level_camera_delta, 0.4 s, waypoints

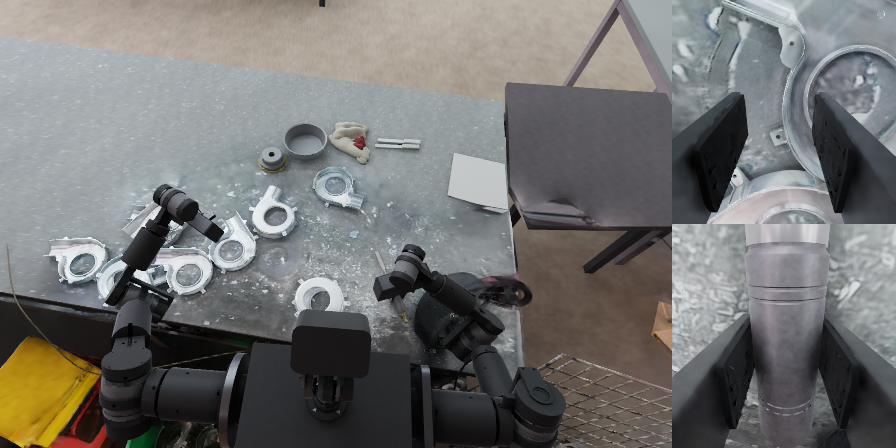R 217 1198 460, 0 100 0, 95 0 32, 29. L -378 1148 656, 14 97 19, 82 -1 -58, 33. Camera 1216, 2 86 52, 100 -2 0

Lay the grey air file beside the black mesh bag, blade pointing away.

R500475500500500500471 L500500500500500500501
